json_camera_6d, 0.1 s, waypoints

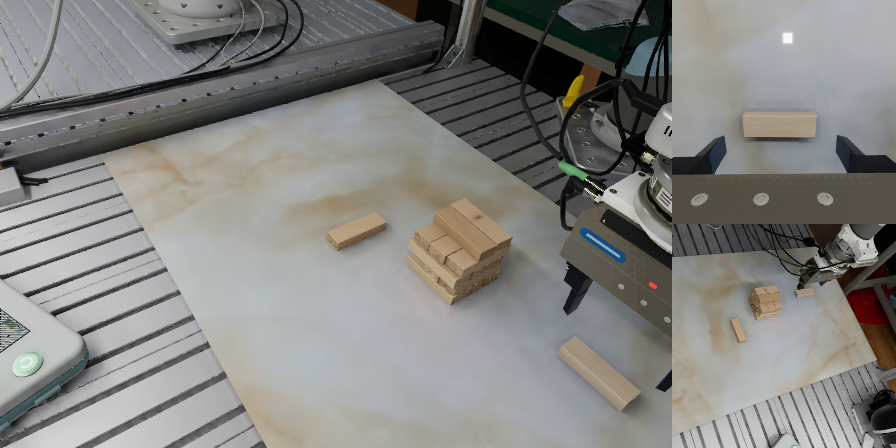R 258 106 477, -6 74 67, -56 -58 59, 92. Camera 443, 6 -74 -67
{"arm": {"position": [0.258, 0.106, 0.477], "rotation": [-0.824, 0.345, -0.450, -0.564, -0.577, 0.591], "gripper": 0.092}}

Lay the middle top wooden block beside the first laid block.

{"arm": {"position": [0.210, 0.027, 0.483], "rotation": [-0.831, 0.335, -0.444, -0.554, -0.580, 0.597], "gripper": 0.093}}
